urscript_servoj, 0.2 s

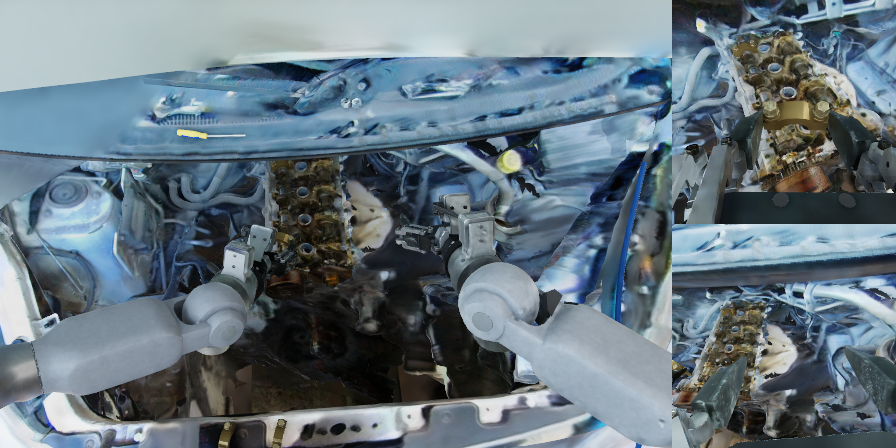R joints -80 -28 65 123 142 -22 43, 546 -219 1116, 81 12 -58, 14 -99 -1, 88. L joints 125 51 -88 -114 -123 5 -41, 595 45 962, 75 -30 -59, -37 -93 0, 54. Camera 49 -42 1960, 50 -2 -87, -7 -100 -1
servoj([-1.3881, -0.4886, 1.1323, 2.1539, 2.4794, -0.3819, 0.7519]) # right
rq_move(0) # right
servoj([2.1862, 0.8870, -1.5328, -1.9984, -2.1551, 0.0813, -0.7170]) # left
rq_move(99) # left

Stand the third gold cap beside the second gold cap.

servoj([2.1057, 0.7386, -1.4988, -2.1597, -2.0504, 0.1698, -0.5681]) # left
rq_move(152) # left
